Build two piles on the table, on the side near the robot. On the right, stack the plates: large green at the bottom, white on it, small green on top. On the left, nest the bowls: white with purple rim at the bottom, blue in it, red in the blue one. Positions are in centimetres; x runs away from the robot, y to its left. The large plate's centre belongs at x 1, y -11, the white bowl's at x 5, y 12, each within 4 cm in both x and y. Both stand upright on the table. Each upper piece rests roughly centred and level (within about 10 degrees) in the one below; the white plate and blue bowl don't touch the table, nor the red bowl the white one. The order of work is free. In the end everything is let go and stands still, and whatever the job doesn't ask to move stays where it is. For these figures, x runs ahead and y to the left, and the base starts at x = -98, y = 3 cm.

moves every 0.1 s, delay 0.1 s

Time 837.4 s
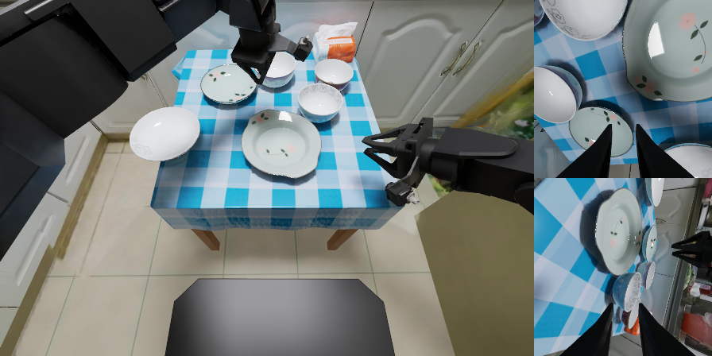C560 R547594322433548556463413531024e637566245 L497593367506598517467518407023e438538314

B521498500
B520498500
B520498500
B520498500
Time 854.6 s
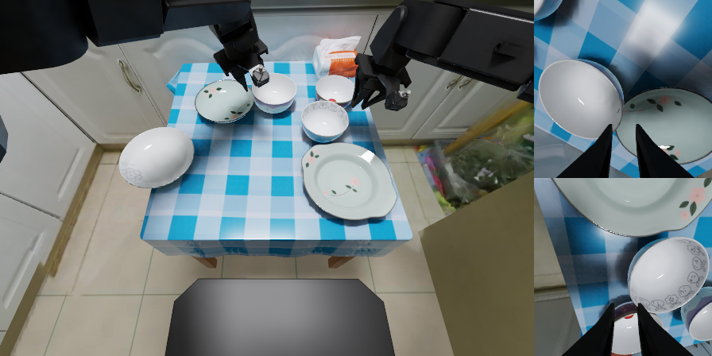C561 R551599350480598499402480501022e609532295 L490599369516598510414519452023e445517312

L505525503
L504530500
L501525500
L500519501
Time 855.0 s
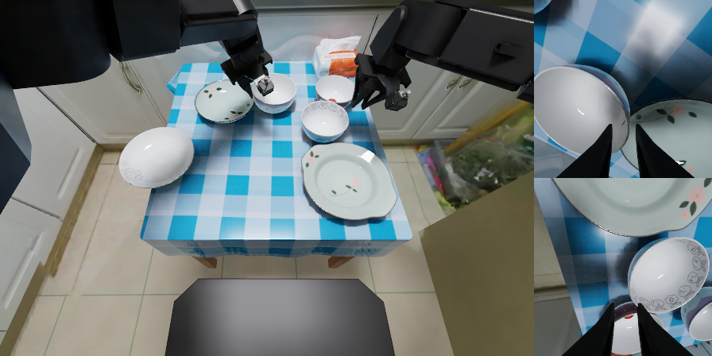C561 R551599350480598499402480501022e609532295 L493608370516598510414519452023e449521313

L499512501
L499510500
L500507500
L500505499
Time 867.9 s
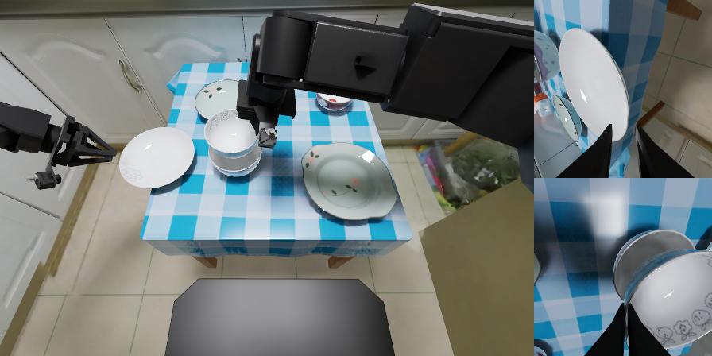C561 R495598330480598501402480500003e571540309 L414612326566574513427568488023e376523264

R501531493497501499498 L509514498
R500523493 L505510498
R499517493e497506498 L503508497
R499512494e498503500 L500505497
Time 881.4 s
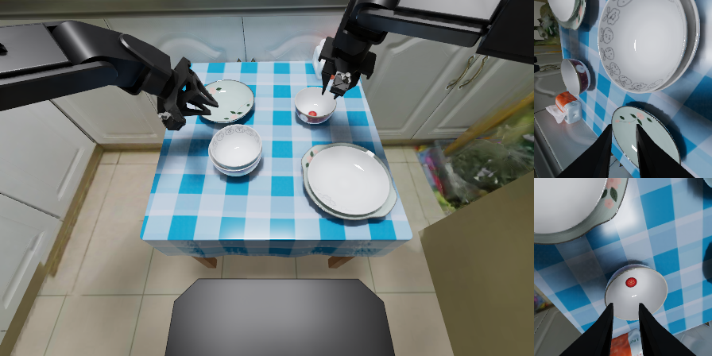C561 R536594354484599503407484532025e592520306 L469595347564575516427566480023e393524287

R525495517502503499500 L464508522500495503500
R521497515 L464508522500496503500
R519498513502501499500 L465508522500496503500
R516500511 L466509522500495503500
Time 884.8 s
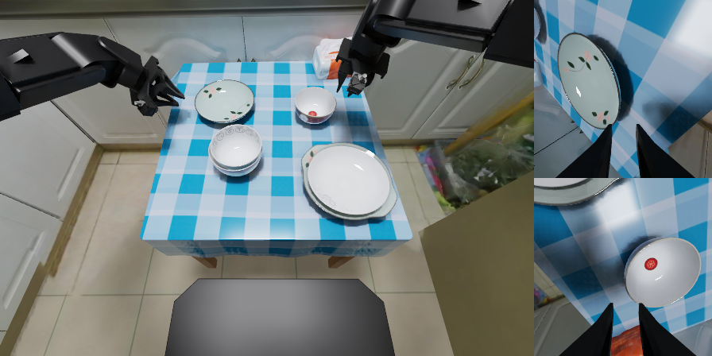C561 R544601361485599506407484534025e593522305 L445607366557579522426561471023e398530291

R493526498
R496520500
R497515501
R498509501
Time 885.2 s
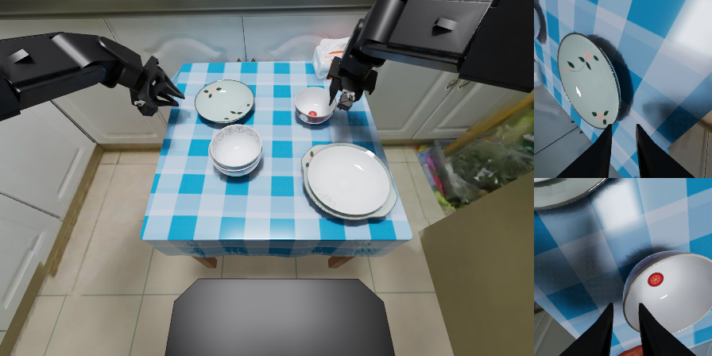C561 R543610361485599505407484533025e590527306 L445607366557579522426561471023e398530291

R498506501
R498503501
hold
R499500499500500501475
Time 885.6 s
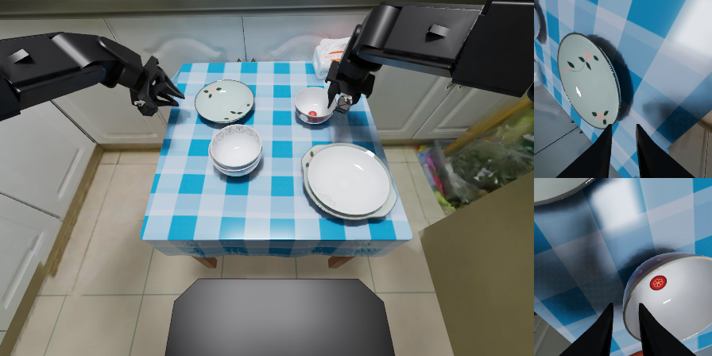C561 R542611361485599505407484534025e589529306 L445607366557579522426561471023e398530291

R499500499500500501475
R499500499500500501489
hold
hold
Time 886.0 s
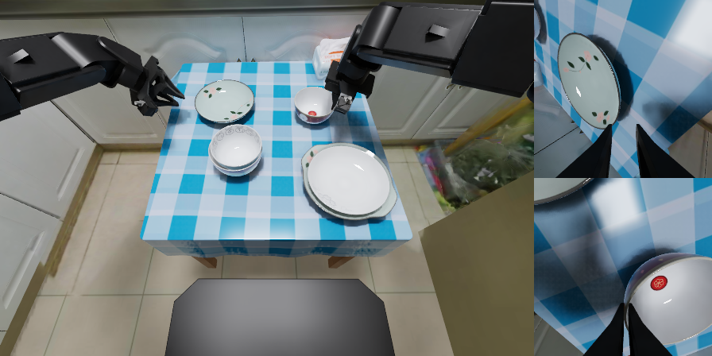C561 R542611361485599506407484534004e590529306 L445607366557579522426561471023e398530291

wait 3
R499493499
R499485499500499500497
R494470497500496500497
R492457497501494500497
R482446496504493500497
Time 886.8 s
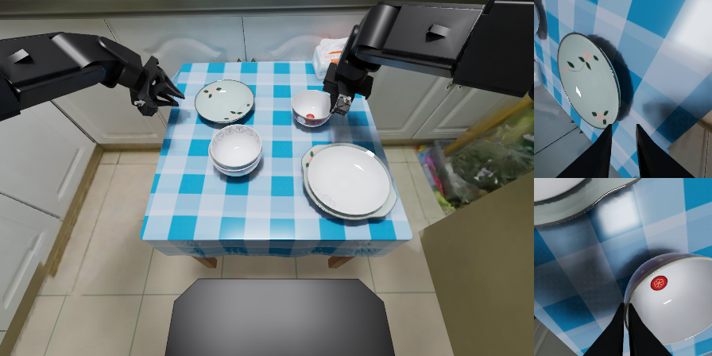C561 R540607358485599501406485531004e590526306 L445607366557579522426561471023e398530291

R473446489504492500497
R466460482503491501497
R465469482503492502497
R465473483502492502497
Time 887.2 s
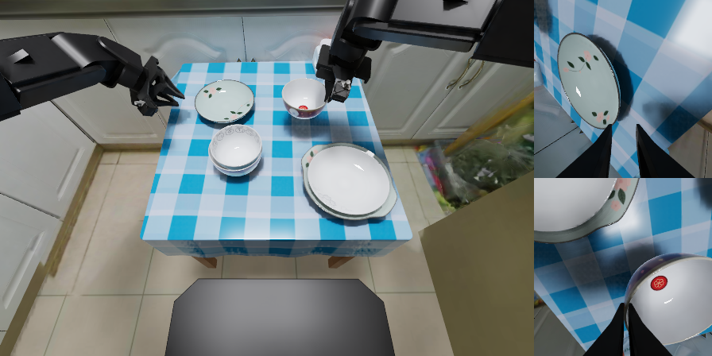C561 R532595351485599501404485524004e589520307 L445607366557579522426561471023e398530291

R462475482503492501497
R462476483504493501497
R461477482503492502497
R463481481502492502497
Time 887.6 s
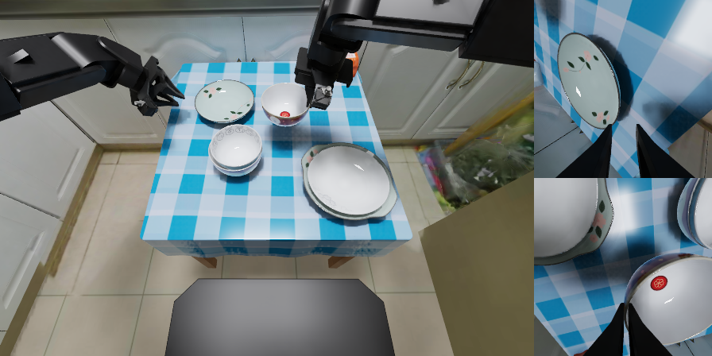C561 R519591343485599501403485516004e585520309 L445607366557579522426561471023e398530291

R463483480502492501497
R463485480502493501497
R463487478501492501497
R465489479501493502497e477492505
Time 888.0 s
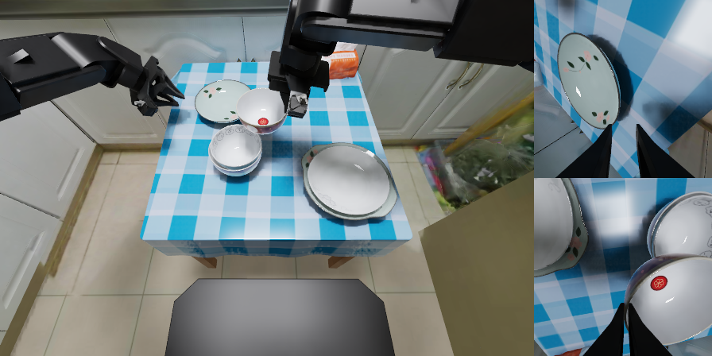C561 R507588335485599501402485508004e578520311 L445607366557579522426561471023e398530291

R473492482501494501497e481491504
R480493489502495499497
R484494493503496499497
R484495492502496500497
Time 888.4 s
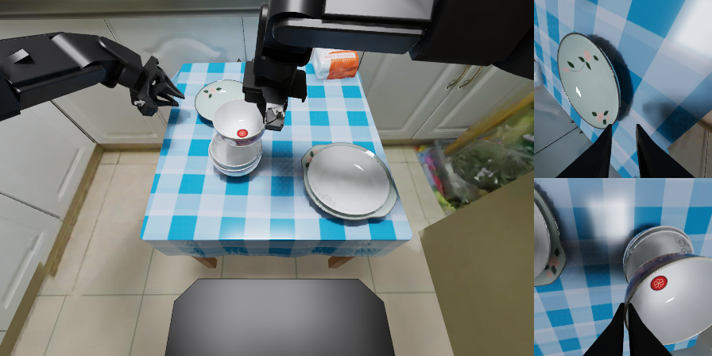C561 R498588329484599499401484503004e572520312 L445607366557579522426561471023e398530291

R489499494501497500497
R492503496e493494501
R495505498e495493501
R500504501
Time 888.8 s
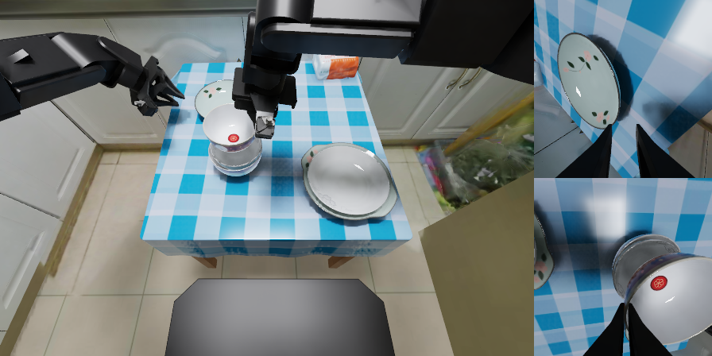C561 R495591325483599497401483501004e569521312 L445607366557579522426561471023e398530291

R500501506
R499502505
R500503505
R500502503e497493501
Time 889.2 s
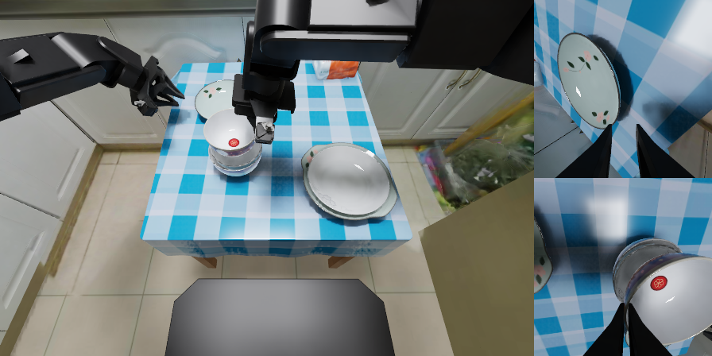C561 R495592326483599499401483500004e569521312 L445607366557579522426561471023e398530291

R500500502e497492501
R501497504
R499493507
R499492507
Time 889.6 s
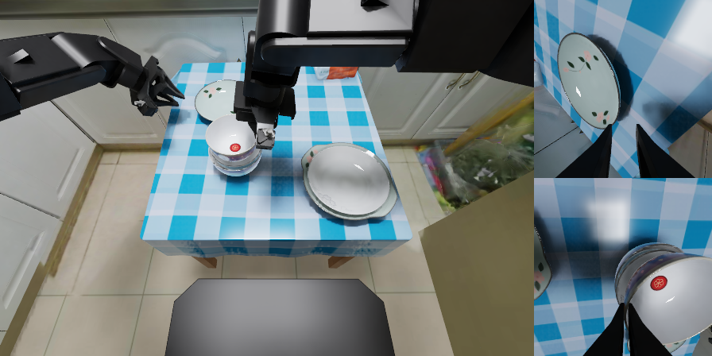C561 R495594326483599498401483501004e568521312 L445607366557579522426561471023e398530291

R499492505
R499494503
R500498502
hold
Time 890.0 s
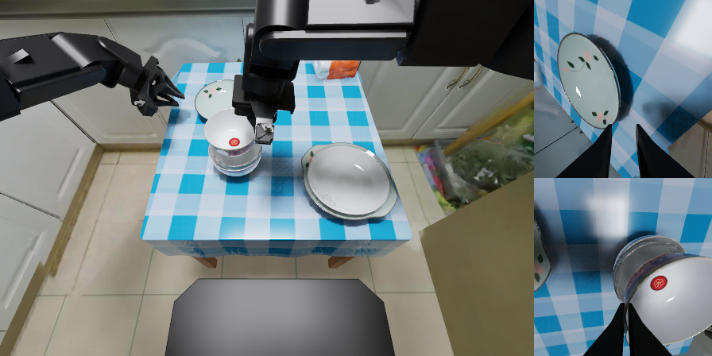C561 R495592327483599500401483500004e568519312 L445607366557579522426561471023e398530291

hold
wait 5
R500506500 L509507501501501500500
R501511500 L517514503501502499500
R501518499 L522520502
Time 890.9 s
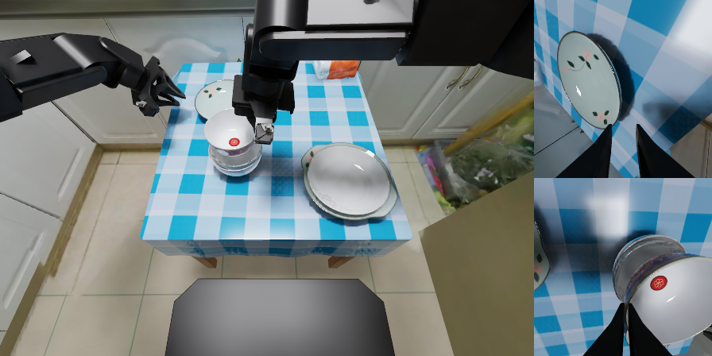C561 R495593328483599500401483500004e568520312 L448609366558578522426562473023e400531292

R501523498 L519520503
R502526496 L512515504
R501525494 L508512504
R500519496e497507500 L504508503
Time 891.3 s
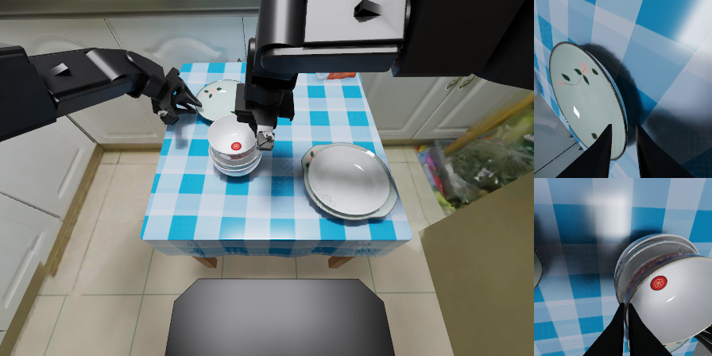C561 R495599328484599501401484500004e567522312 L455616367559578521426562473023e405536295

R500515496e497504500 L502505502
R502510496 L500502502
R500505497 L499500502
R500504497499500500517 L500500501501500500476
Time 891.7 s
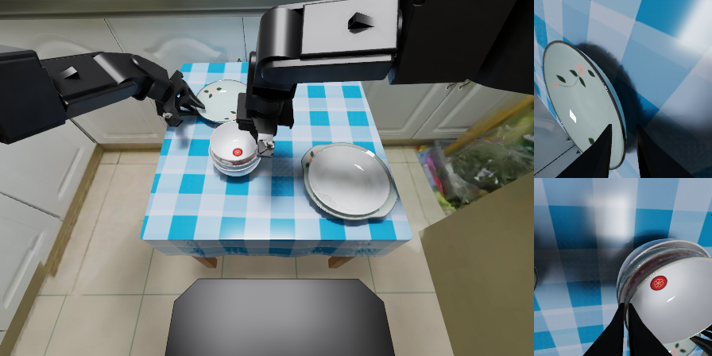C561 R495602328484599500401484500004e566523312 L455618368558578521426562473023e406537296

R500503497499500500517 L500500501501500500476
R499503497499500500513 L500500500500500500489
R500503498
R503493498 L500492500
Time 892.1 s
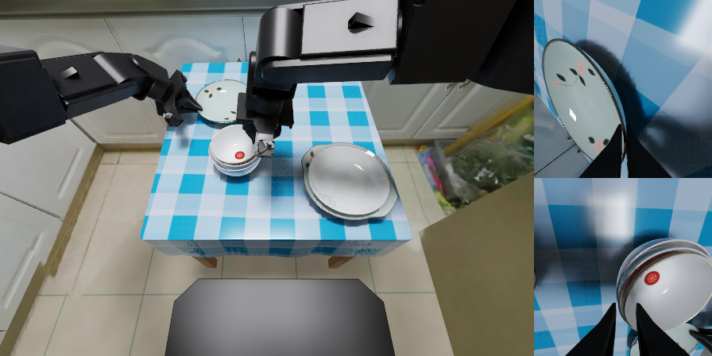C561 R495602328484599500401484500019e567523312 L455618368558578522426562473004e406537296

R506482499 L501483499
R519478503500500501506 L503471498
R529475509502499502506 L507460497
R535482511 L504457501503501499496
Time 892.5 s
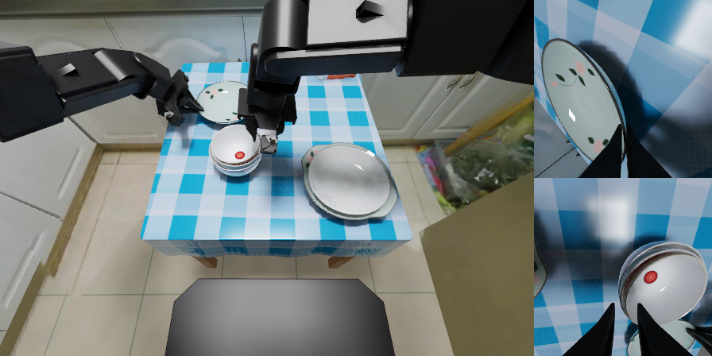C561 R500596328483598499402483500025e570519312 L457614365557580519425560471004e405534295

R535487509 L510457497503501498496
R536491506 L517460490502501498496
R543490509 L523459484502502497496
R532492508 L517465491503502497496
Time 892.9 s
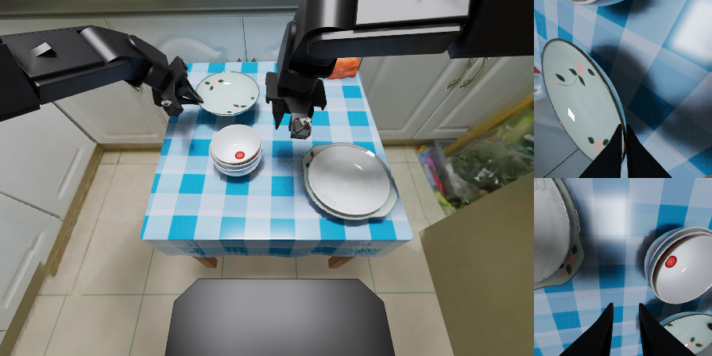C561 R512593331482598499402482499025e581513310 L461605362555581520425559470004e401529293

R530492506 L520469489503502497496
R533493504 L522474485502500498496
R544491508 L528472478502502497496
R534493508 L521474486503503497496
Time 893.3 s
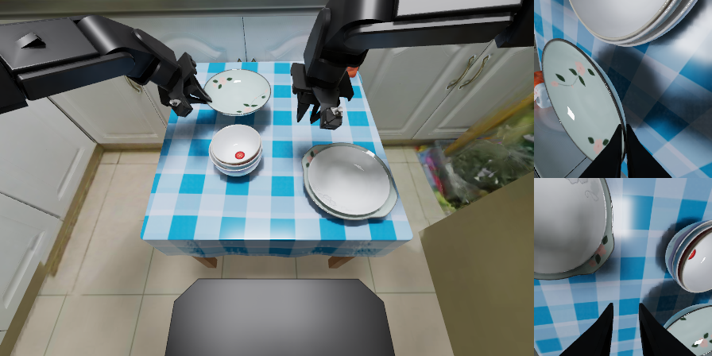C561 R523590334482598499402482499025e590509306 L469600355555581520425559470004e399527292

R530493505 L521477486503502497496
R532493504 L522481484503500498496
R543491508 L530481476502502497496
R533493508501503499500 L522484482501502497496e497503497
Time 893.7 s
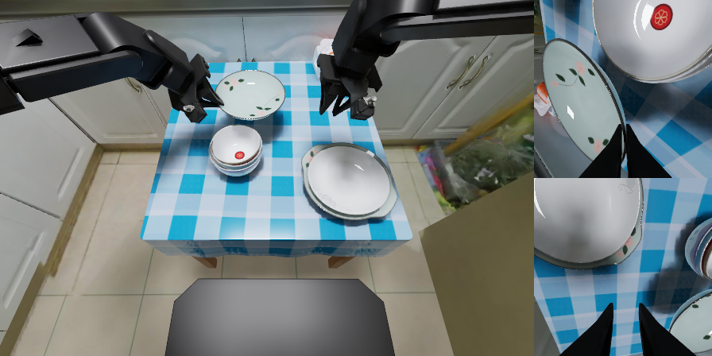C561 R534588337482598499402482498025e597505302 L477596349556580522425560472004e399527292

R530494506 L523488481501503497496e499506498
R534493506 L527492479
R545490510 L533492471500502498496
R534492508 L529490477500504497496
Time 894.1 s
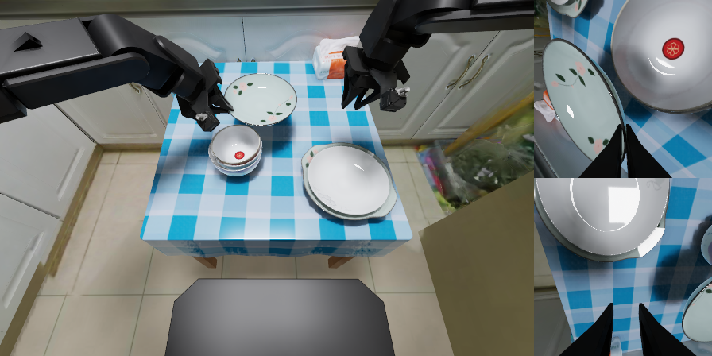C561 R545586338482598499402482498025e604502298 L483596343555581523425559470004e399529292

R531494508 L531488478501505497496
R534493508 L530490478
R546491512501503499500 L537490471500503497496
R535492510501503499500 L530492476500504497496
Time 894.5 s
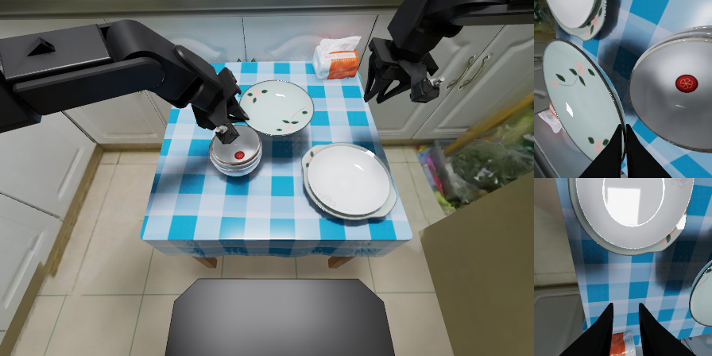C561 R556583341482598499402482497025e610500294 L492595336555580523425560471004e402532294

R519496505501503499500 L528491477500504497496
R507498501 L528491477
R505498500 L537489471501503497496
R505498500 L529491476500504497496
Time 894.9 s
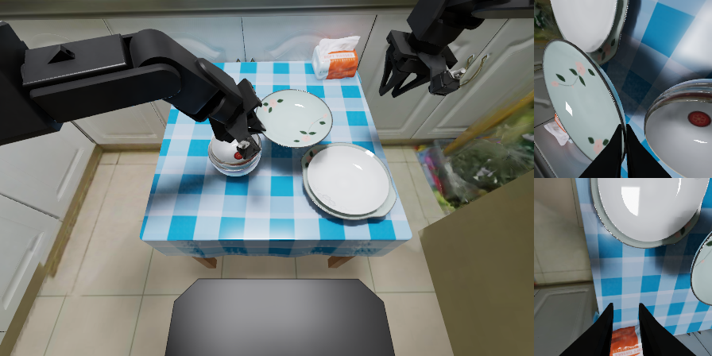C561 R559583342483598499402483499025e612499292 L502595328555580523425560471004e406535296

R505498500e506504497 L527491477500504497496
R505498500e506505497 L526493478
L535492471500503497496
R499504497 L528493474499504497496
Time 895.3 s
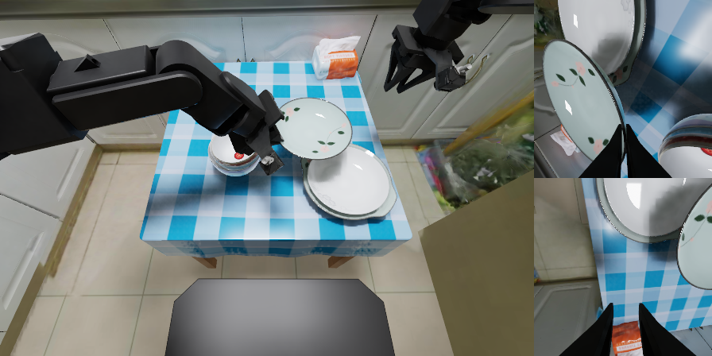C561 R562581343484599502401484500025e613499291 L511596321555580523425560472004e412541298

R499504497 L524494478500503497496e514516503
R499503497 L524496479e517519502
L533498470499503497496
L526496474499505497496
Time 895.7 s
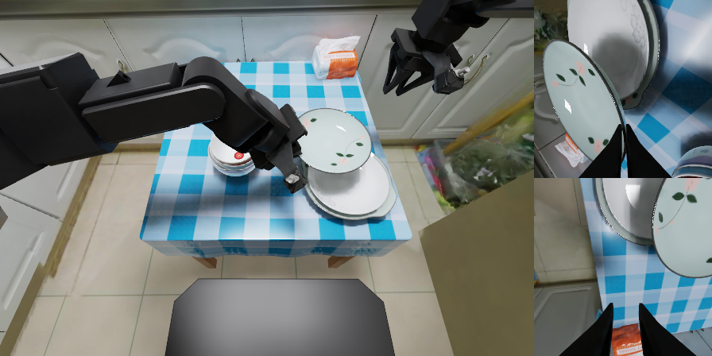C561 R561582343483599501401483500025e613500291 L520597313555580523425560472004e418547299

L518499483500503497496
L512505489
L514509485
L513508486
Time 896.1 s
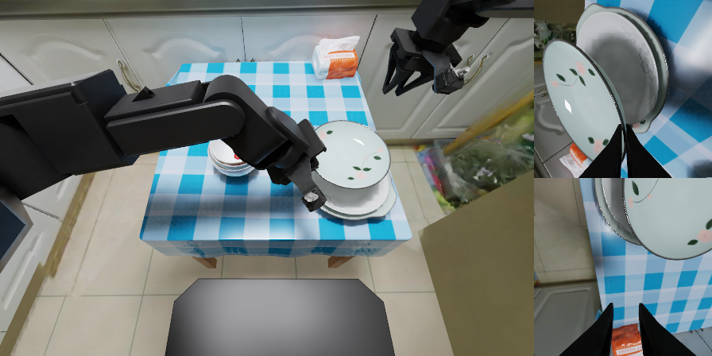C561 R561582342483599501401483500025e614500291 L525599309558579521426562473004e423552300

L507504493
L503504497
L501505499
L501507498
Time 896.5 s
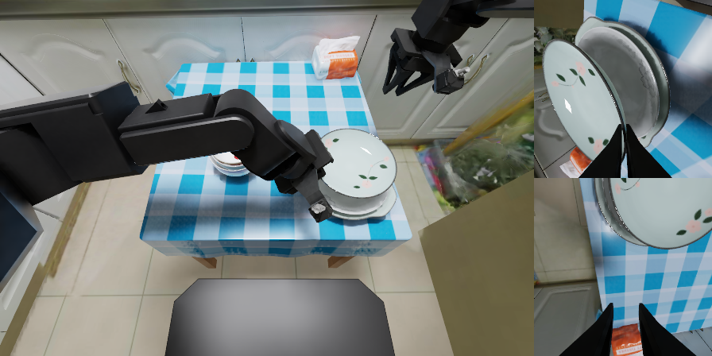C561 R561582342483599501401483500025e614500291 L527601307558578522426562474004e425554300

L500508498
L500507499
L500507499
L500504499
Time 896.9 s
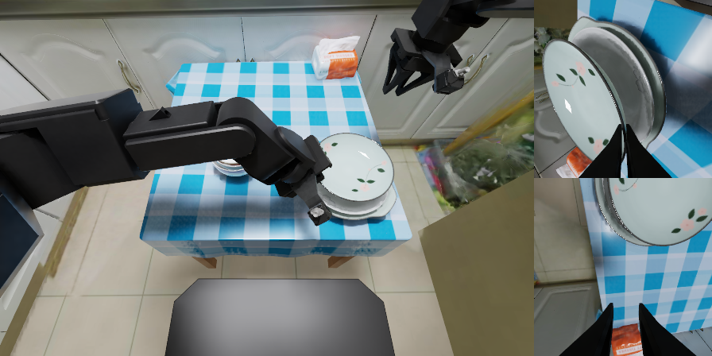C561 R561582342483599501401483500025e614500291 L527605307558579521426562474004e425556299

hold
hold
hold
hold
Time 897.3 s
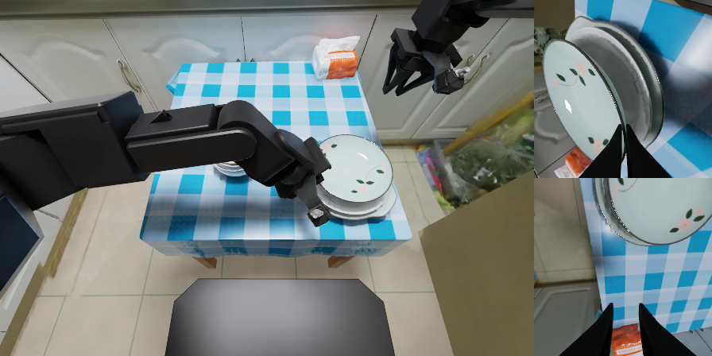C561 R561582342483599501401483500025e614500291 L527605307558579521426562473004e425556299

hold
L500502498
L501505497
L501509496
L501512495
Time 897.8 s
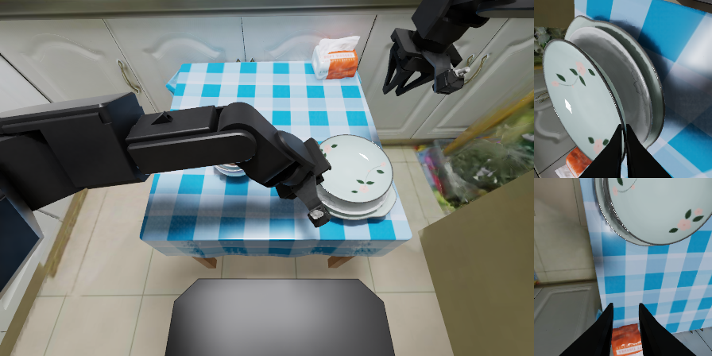C561 R561582342483599501401483500025e614500291 L527607307558578522426562474004e425557299

L500512495
L500510498
L500507499
L500506500
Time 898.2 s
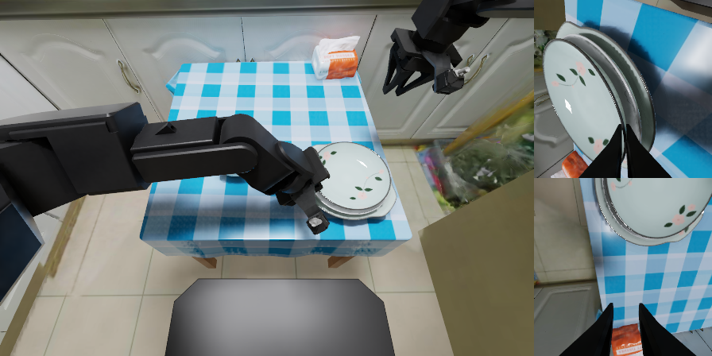C561 R561582342483599501401483500025e614500291 L527610305558579521426562474004e426558298

L500504499
L500503499
L502501500500500500514
L503500500500500500512
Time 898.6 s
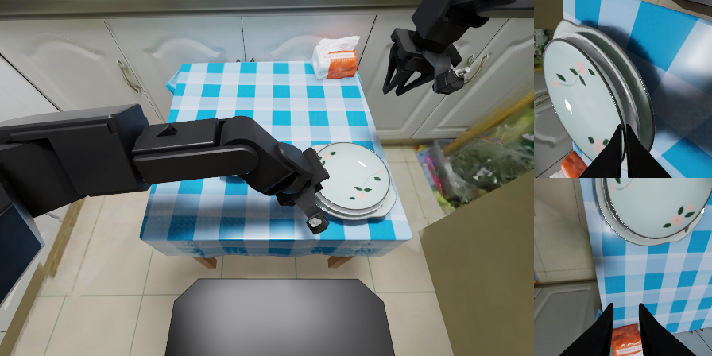C561 R561582342483599501401483500025e614500291 L527611306558578521426562474005e426559298

L497493498500500501510
L491486496
L481478488499500500510
L474471486500500499510
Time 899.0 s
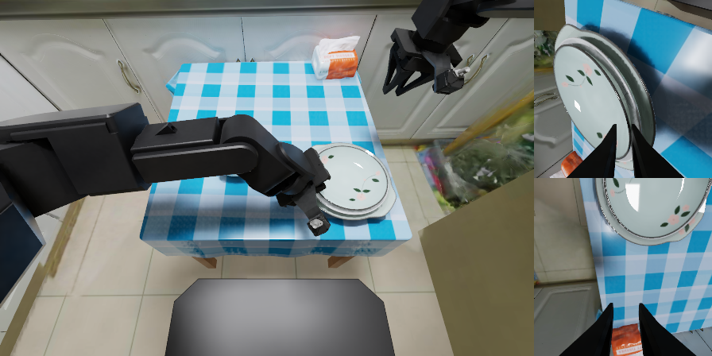C561 R561582342483599501401483500025e614500291 L526607302558579520426562473018e423557297

L465469482501500500506
L463468477
L472474478
L480482486
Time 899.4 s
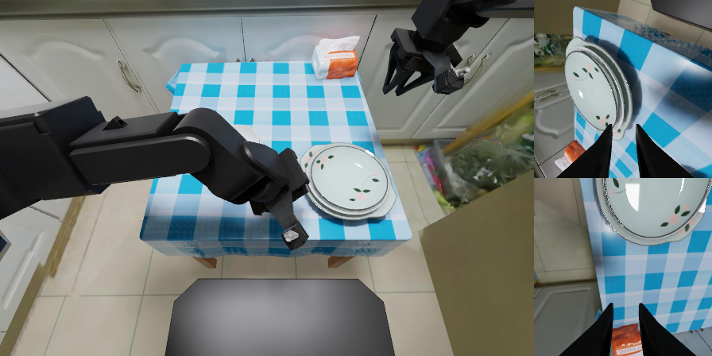C561 R561582343483599501401483500025e614500291 L514598295558579521426562473023e413554294

L486488490
L487489494
L488491495
L490492497
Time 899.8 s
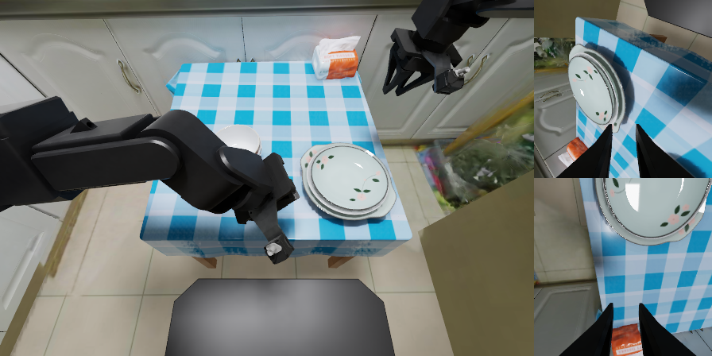C561 R561582342483599501401483500025e614500291 L510595291558578521426562474023e409552292

L490493497
L490493497
L490492497
L492493498
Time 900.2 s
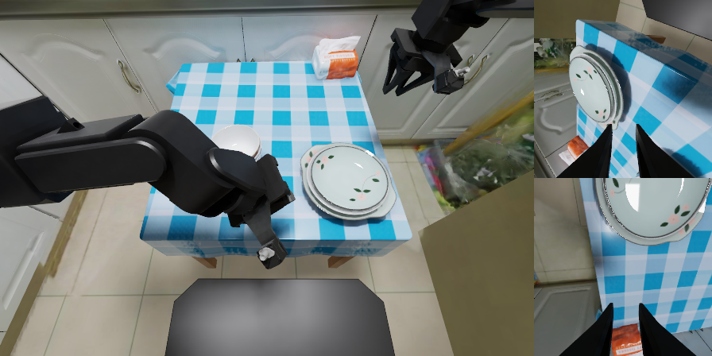C561 R561582342483599501401483500025e614500291 L509593290559578520426562474023e407551291

L493495499
L495496500
L495497501
L495497501
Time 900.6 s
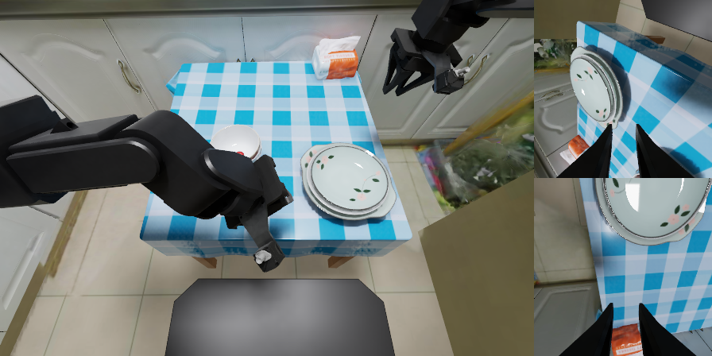C561 R561582342483599501401483500025e614500291 L508593289559578520426562474023e406551290

L495497502
L497497501
L498498501
L499499500
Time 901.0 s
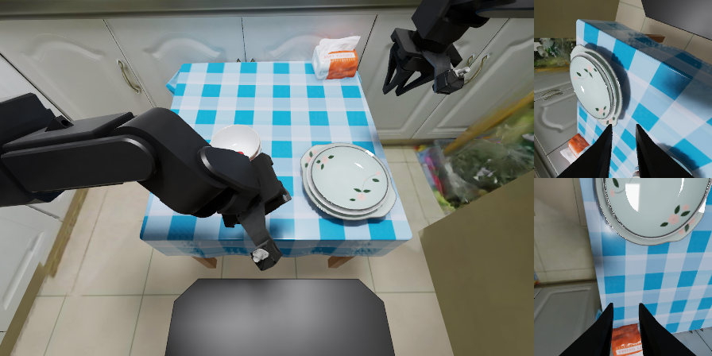C561 R561582342483599501401483500025e614500291 L507592290558578521426562474023e405550290

hold
hold
hold
hold
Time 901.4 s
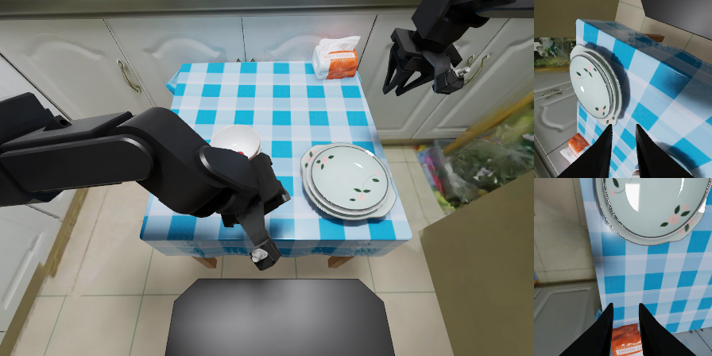C561 R561582342483599501401483500025e614500291 L507592290558579521426562474023e405550290

hold
hold
hold
hold
